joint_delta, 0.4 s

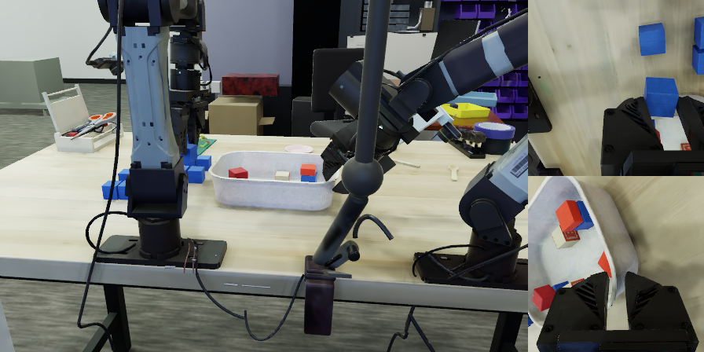R joints 64 59 27 -20 24 94, 193 -28 58, 62 32 -72, -40 -66 -64, 16. L joints 4 89 73 -79 -3 -75, 244 275 106, -9 5 -99, 98 -17 -10, 31. Camera -547 22 349, 93 10 -36, 11 -99 0

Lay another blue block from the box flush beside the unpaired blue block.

R500500500500500500499 L508505431576525396487
